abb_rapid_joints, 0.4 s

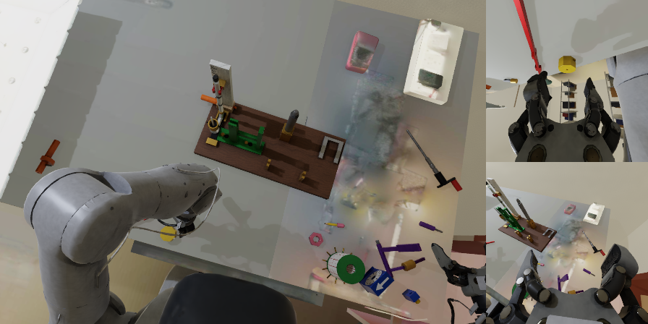R joints -92 -51 155 -122 0 -28 79, 353 -448 320, 89 37 -26, 38 -92 2, 121. L joints -56 -90 68 -118 -68 5 -52, 215 199 76, -39 28 -88, -56 -83 -1, 66. Camera 242 4 1031, 21 6 -98, 26 -97 0
T_ROB_R: MoveAbsJ [-92.3,-50.7,154.9,-121.8,0.0,-27.9,79.4], vmax, fine, tool0;
T_ROB_R: g_MoveTo 120.6;
T_ROB_L: MoveAbsJ [-56.3,-90.1,68.4,-118.0,-68.0,4.9,-51.6], vmax, fine, tool0;
T_ROB_L: g_MoveTo 65.5;

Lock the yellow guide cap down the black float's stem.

T_ROB_L: MoveAbsJ [-54.6,-90.9,68.6,-117.9,-67.7,5.1,-51.3], vmax, fine, tool0;
